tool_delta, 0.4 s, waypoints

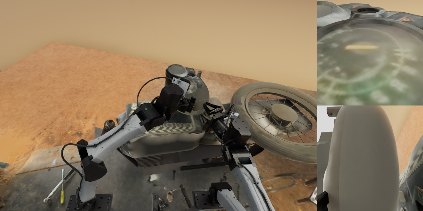R 215 519 428, -44 2 90, 1 100 -2, 80. L 119 463 474, 49 28 83, 86 0 -51, 94. Camera 1615, 1 75 66, 100 -2 0

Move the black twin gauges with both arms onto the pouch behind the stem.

R345499519500499499482 L463401386500498500482
